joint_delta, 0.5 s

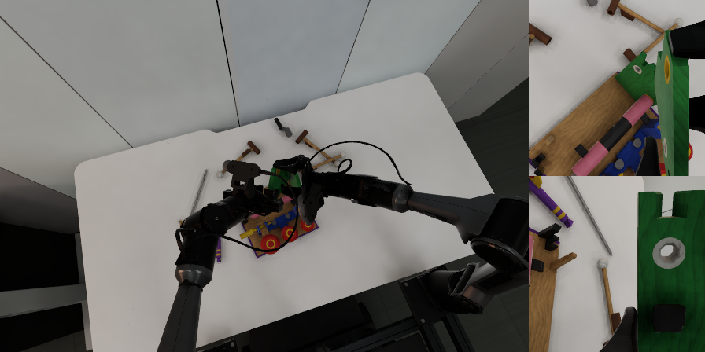R joints 25 114 -58 -41 -28 -39, 389 3 216, 56 72 -41, 55 4 83, 83. L joints -28 101 -70 -43 42 34, 359 53 246, 27 -62 -74, -56 -72 40, 36. Camera 197 119 916, 29 -10 -95, -33 -94 0

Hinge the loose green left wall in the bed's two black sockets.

R500500500500500500459 L487528495490480507501
